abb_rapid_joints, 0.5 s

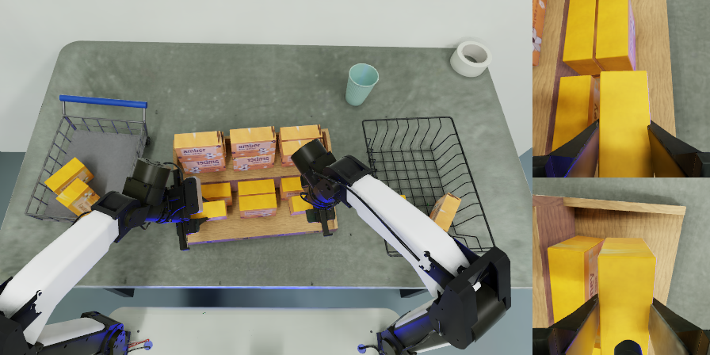R joints 35 93 74 -57 6 114, 297 -124 114, 21 4 -98, -97 -16 -21, 33. L joints -22 77 49 -31 24 57, 274 117 113, 26 -56 -79, -97 -15 -21, 33. Camera -10 1 883, 43 -2 -90, 0 -100 3
T_ROB_R: MoveAbsJ [34.5,93.4,74.3,-57.5,5.6,114.2], vmax, fine, tool0;
T_ROB_R: g_MoveTo 33.1;
T_ROB_L: MoveAbsJ [-22.4,76.6,48.7,-30.7,24.2,57.4], vmax, fine, tool0;
T_ROB_L: g_MoveTo 33.1;

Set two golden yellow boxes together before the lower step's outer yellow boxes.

T_ROB_R: MoveAbsJ [36.3,95.4,73.8,-54.9,7.1,118.4], vmax, fine, tool0;
T_ROB_R: g_MoveTo 19.1;
T_ROB_L: MoveAbsJ [-23.8,79.7,48.2,-27.2,23.2,58.1], vmax, fine, tool0;
T_ROB_L: g_MoveTo 19.9;
